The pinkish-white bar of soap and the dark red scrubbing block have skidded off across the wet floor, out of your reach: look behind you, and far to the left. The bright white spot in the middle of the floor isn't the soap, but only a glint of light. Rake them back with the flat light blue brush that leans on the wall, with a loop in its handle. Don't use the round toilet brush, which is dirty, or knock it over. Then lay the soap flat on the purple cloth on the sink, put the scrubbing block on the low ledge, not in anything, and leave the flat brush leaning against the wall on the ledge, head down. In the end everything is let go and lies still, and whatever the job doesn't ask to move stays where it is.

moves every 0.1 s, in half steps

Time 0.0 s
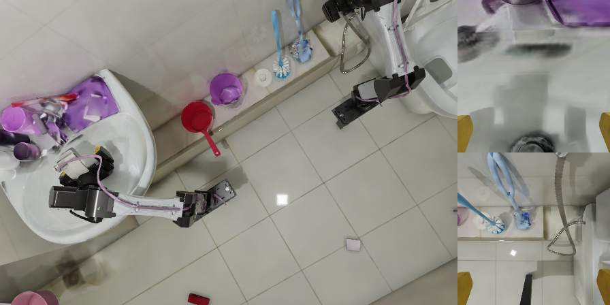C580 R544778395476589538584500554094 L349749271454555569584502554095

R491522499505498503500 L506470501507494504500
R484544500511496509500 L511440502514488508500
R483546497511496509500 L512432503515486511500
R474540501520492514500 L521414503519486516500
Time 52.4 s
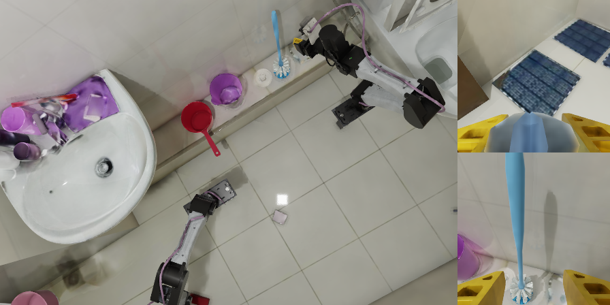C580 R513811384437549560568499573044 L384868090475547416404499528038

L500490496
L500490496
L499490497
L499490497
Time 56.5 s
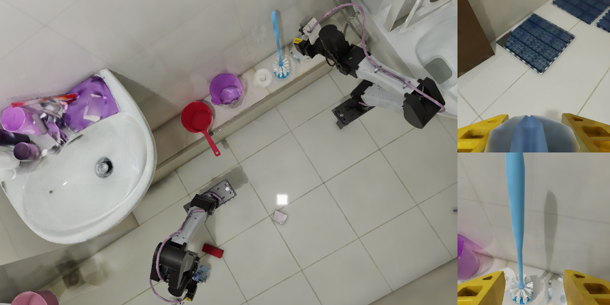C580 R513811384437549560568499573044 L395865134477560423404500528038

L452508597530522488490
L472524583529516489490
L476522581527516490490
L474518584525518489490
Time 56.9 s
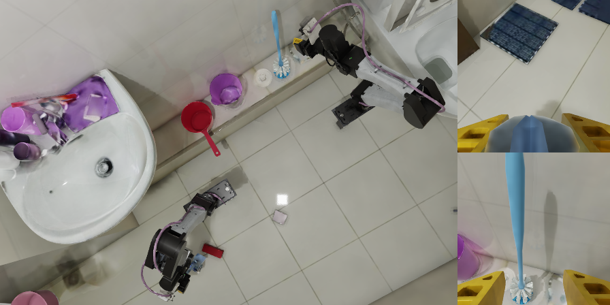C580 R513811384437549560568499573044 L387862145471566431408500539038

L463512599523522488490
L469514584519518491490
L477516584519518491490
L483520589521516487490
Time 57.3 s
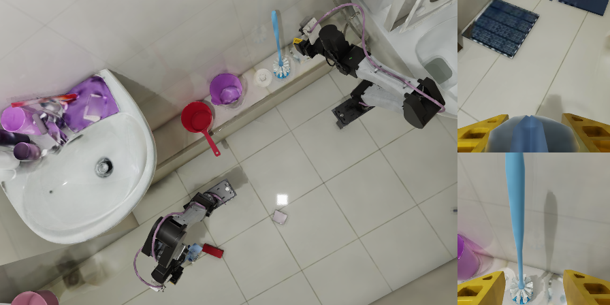C580 R513811384437549560568499573044 L379859155465569437413501549038

L478518601521520487490
L482518587520516489490
L489522586520514489490
L492524593520516486490
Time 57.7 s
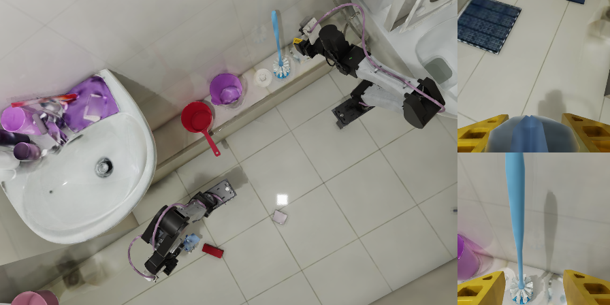C580 R513811384437549560568499573044 L373858166460572443419501559038

L487522606520520486490
L495522588517516487490
L500520583516514488490
L500520588514514487490
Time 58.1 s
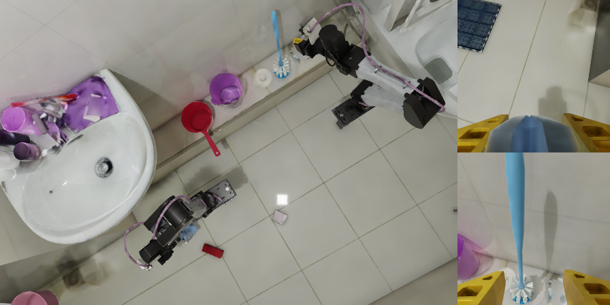C580 R513811384437549560568499573044 L368856177454574450426500568038

L494516601514520487490
L501518582513516486490
L506516577512514488490
L507518583510514487490
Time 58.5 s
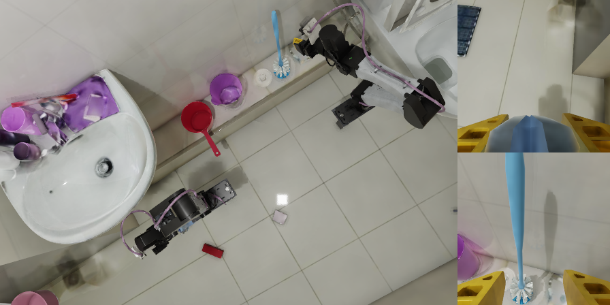C580 R513811384437549560568499573044 L363854189448574457435499576038

L503514599510520487490
L508516577510514487490
L516514572509512489490
L518516576507512488490
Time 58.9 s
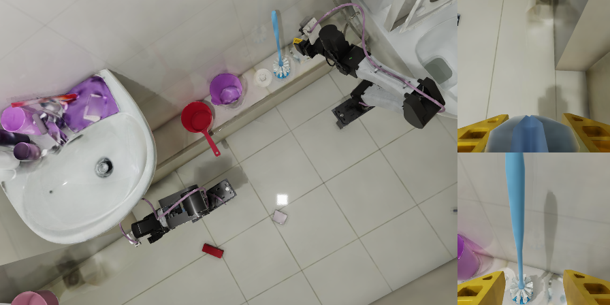C580 R513811384437549560568499573044 L359851201442573463444498583038

L515514592507518488490
L519516571507512488490
L524518565508510486490
L530518571506512485490
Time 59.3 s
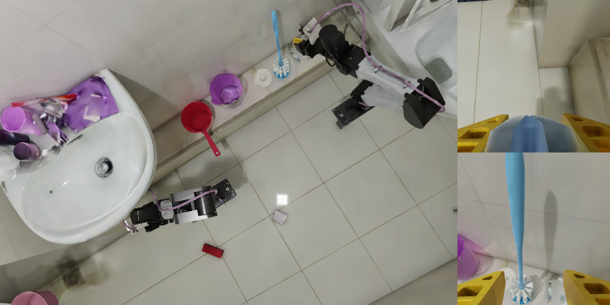C580 R513811384437549560568499573044 L356849212437572470453495588038

L528516586506516485490
L531520567506512485490
L538522557507508481490
L544522560506510478490
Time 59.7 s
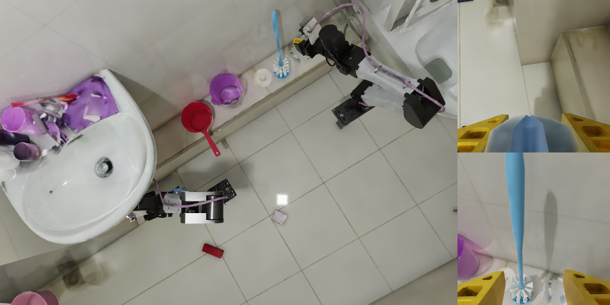C580 R513811384437549560568499573044 L356847226433572481465493593038

L545518577506516478490
L537516559505510480490
L542518543503506479490
L544518532501504478490
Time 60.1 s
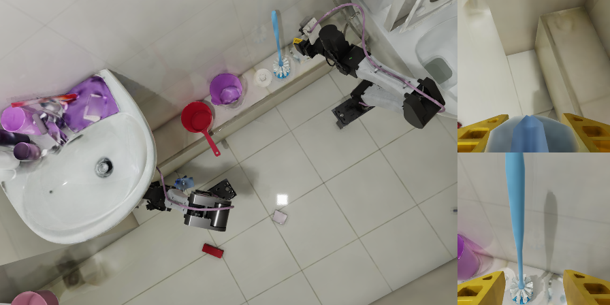C580 R513811384437549560568499573044 L360847238435575490474491596038

L545516533499506478490
L540516526499506478490
L537516517498502480490
L533514510497502482490
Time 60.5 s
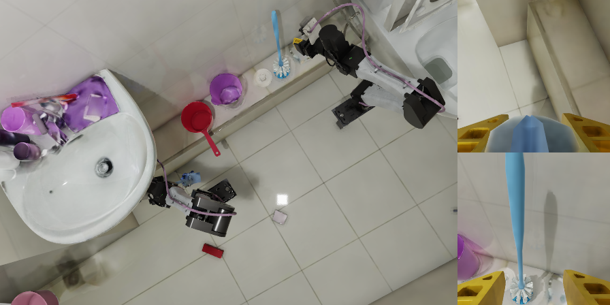C580 R513811384437549560568499573044 L364848243438579495479490597038

L531512511497502482490
L527510509497502485490
L526510506497500485490
L525518501497500485490
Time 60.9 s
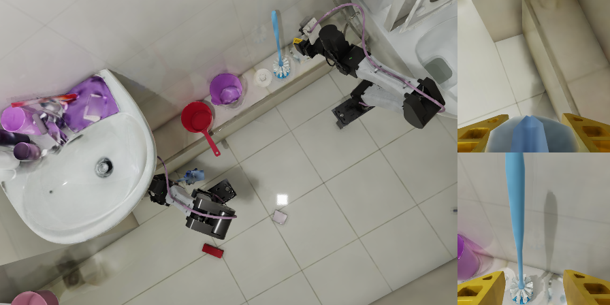C580 R513811384437549560568499573044 L365848246440580497481490598038

L523524497496500484490
L522524494495500485490
L521522496495500485490
L519518495496500486490
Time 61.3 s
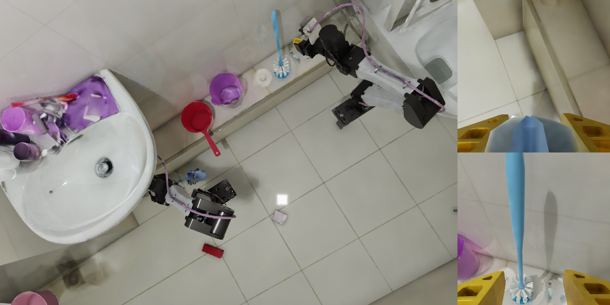C580 R513811384437549560568499573044 L366849246442581497481491598038

L519518495495500488490
L519518495495500488490
L519518495495500488490
L519518495495500488490
L519518495495500488490
L517516494497500489490
L515512495497500489490
L510508494498500492490
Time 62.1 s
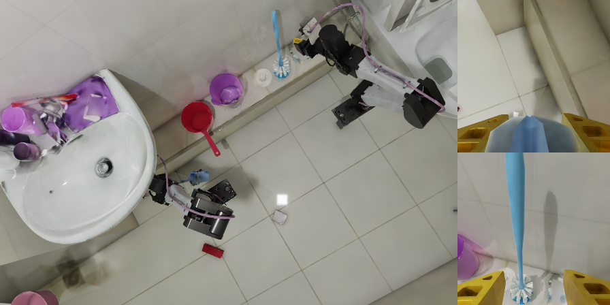C580 R513811384437549560568499573044 L367850246444583496481492598038

L508506498
L505504499
L504502498
hold
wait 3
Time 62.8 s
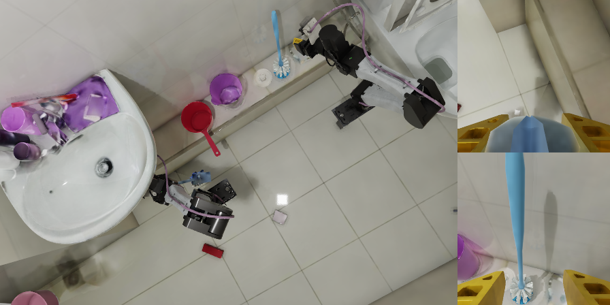C580 R513811384437549560568499573044 L368851246445584495481493598038

hold
hold
hold
hold
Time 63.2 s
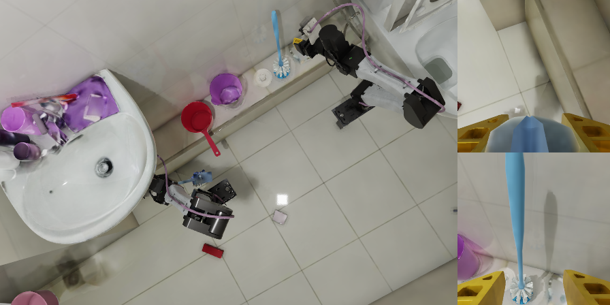C580 R513811384437549560568499573044 L368851246446584496481493598038

hold
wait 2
L520502521500508493490
L541502545499516486490
L557502561499522481490
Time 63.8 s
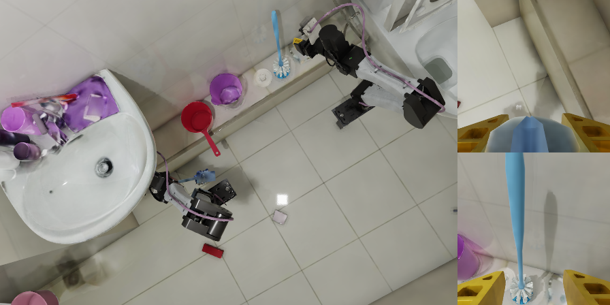C580 R513811384437549560568499573044 L371851250450586499488494599038

L567500560499524478490
L571500553497522477490
L569500545494520478490
L568498549495524481490
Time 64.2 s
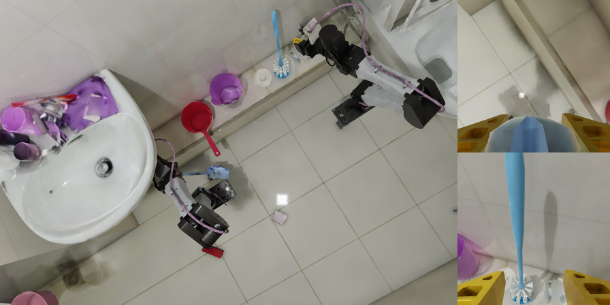C580 R513811384437549560568499573044 L380850261458591506504495600038

L567496551492526482490
L563498546493524484490
L561496547495524485490
L560496549495526488490
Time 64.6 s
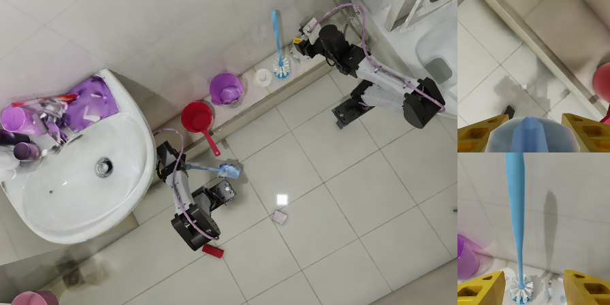C580 R513811384437549560568499573044 L389848271465593511521496598038

L558494552495526488490
L557492557496528491490
L556490558500526493490
L560490560500528493490
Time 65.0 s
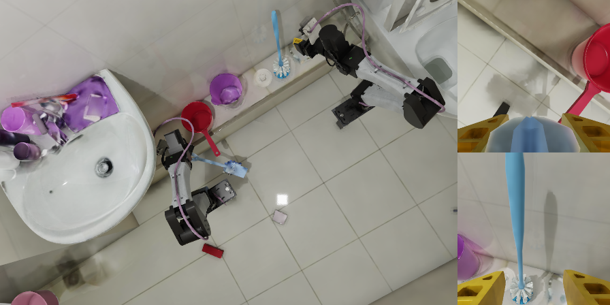C580 R513811384437549560568499573044 L397846283471594517538495593038

L542494539499518495490
L542494539500518496490
L544492544502520497490
L555488560504526498490
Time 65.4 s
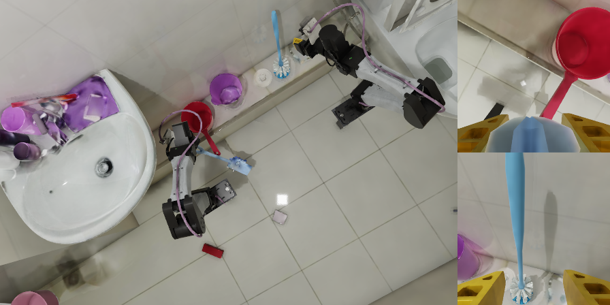C580 R513811384437549560568499573044 L404844291474594522549493587038

L543490549504520498490
L542488550505518499490
L544486556507518500490
L553484568507520500490
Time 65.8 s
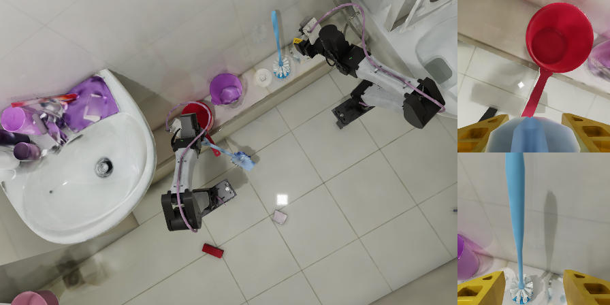C580 R513811384437549560568499573044 L410842301477594527559491580038

L539486555507516500490
L538484557509514501490
L540482558511514502490
L549478570512518503490
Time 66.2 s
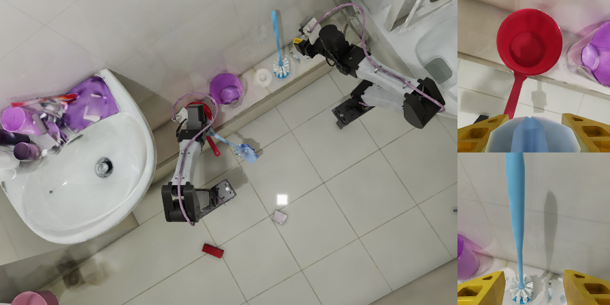C580 R513811384437549560568499573044 L417839310480592533566487574038

L537482556511514502490
L534478557511512504490
L536476561511512504490
L546472571513516505490
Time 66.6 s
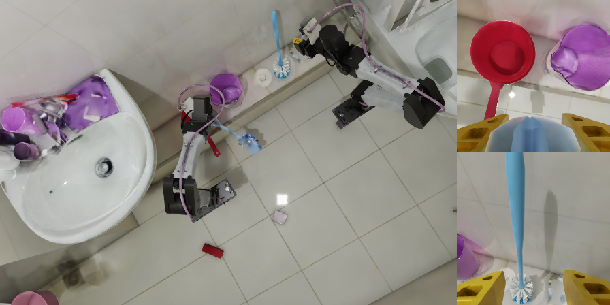C580 R513811384437549560568499573044 L422835320483590540571483569038

L536476558510512506490
L534476557512512507490
L535474560512512512490
L542470571514514513490
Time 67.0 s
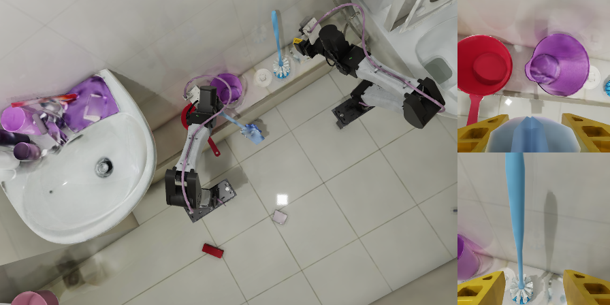C580 R513811384437549560568499573044 L427832328484588545575481564038

L536474561513512510490
L537472559512512512490
L541472556508512514490
L550470564507516516490
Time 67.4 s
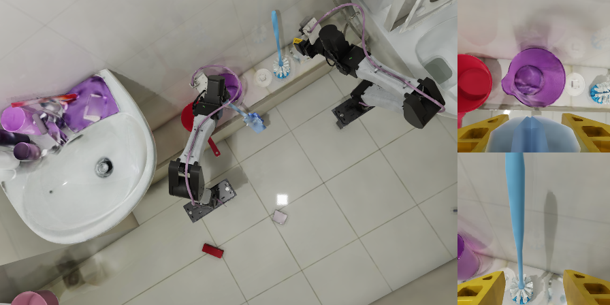C580 R513811384437549560568499573044 L435826341484584552580481557038

L557470561506516517490
L557472554505516519490
L557474549503516523490
L540484530501512519490
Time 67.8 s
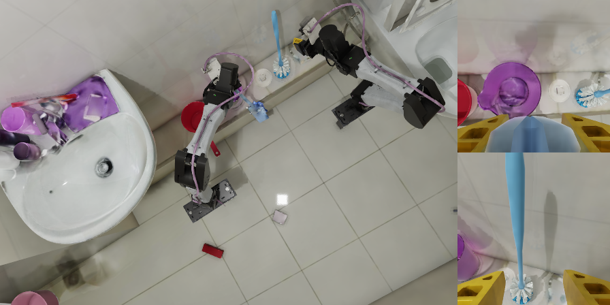C580 R513811384437549560568499573044 L445821351484581557586483548038

L540480530501510519490
L543476530501510522490
L555468541503512523490
L546478529502512520490
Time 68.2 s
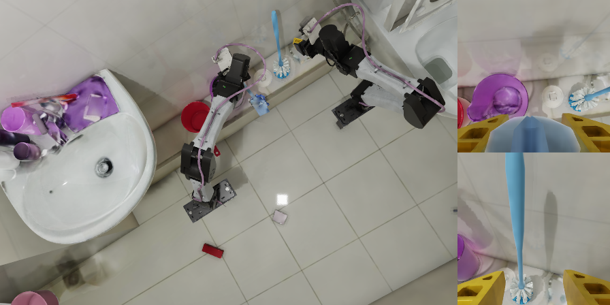C580 R513811384437549560568499573044 L453815358482578560590488542038

L528476539502506524490
L512472551503500530490
L505466568508496535490
L503466567508496537490
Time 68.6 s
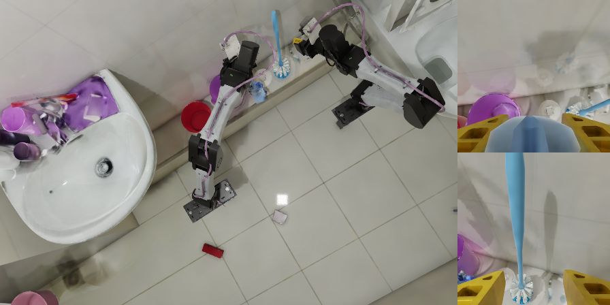C580 R513811384437549560568499573044 L457809369476573564591494541038

L492492558507496527490
L484516551503496518490
L481528533500498512490
L482532531499498506490
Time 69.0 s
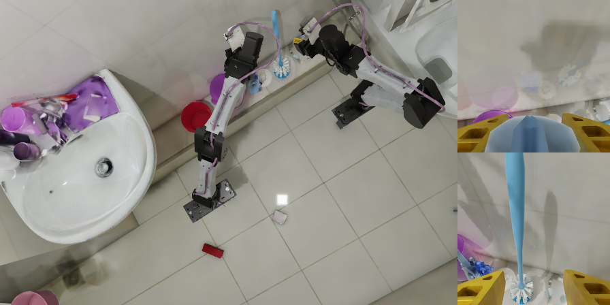C580 R513811384437549560568499573044 L457811376471571565591500541038

L481530528
L486524531503500499490
L495518525
L500516523
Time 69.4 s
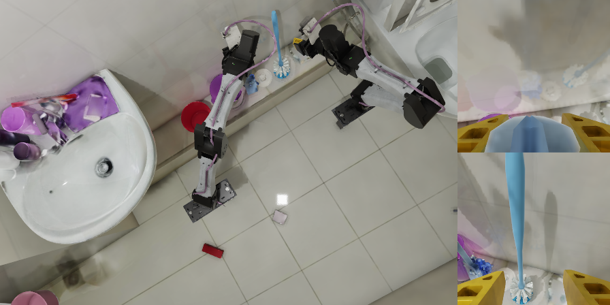C580 R513811384437549560568499573044 L454815379470572563591501541038

L501514522
L501514522
L502510517
L499508513
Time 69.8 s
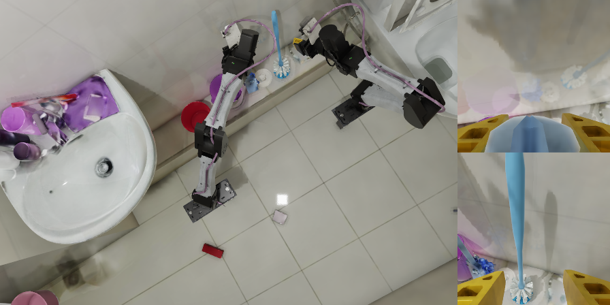C580 R513811384437549560568499573044 L454816380471571564591500541038

L501500503502498501490
L500492496502498504490
L500492496
L500492496
L500492496
L500492496
L498492496
L498492496
L498492496
L497494498
